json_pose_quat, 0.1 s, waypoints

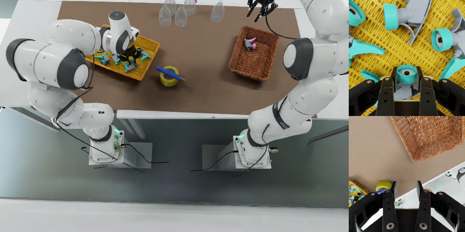R 493 -327 315, -32 28 -90, -70 -72 2, 41. L 420 292 32, 0 0 -100, 30 -95 0, 32. Camera -278 19 1054, 33 1 -94, 3 -100 0
{"right": {"position": [0.493, -0.327, 0.315], "rotation": [0.073, -0.903, 0.370, 0.206], "gripper": 0.041}, "left": {"position": [0.420, 0.292, 0.032], "rotation": [0.001, -0.989, -0.151, 0.002], "gripper": 0.032}}

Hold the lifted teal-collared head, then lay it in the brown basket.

{"right": {"position": [0.476, -0.244, 0.292], "rotation": [0.062, -0.739, 0.576, 0.344]}, "left": {"position": [0.417, 0.286, 0.115], "rotation": [0.001, -0.988, -0.153, 0.001], "gripper": 0.000}}
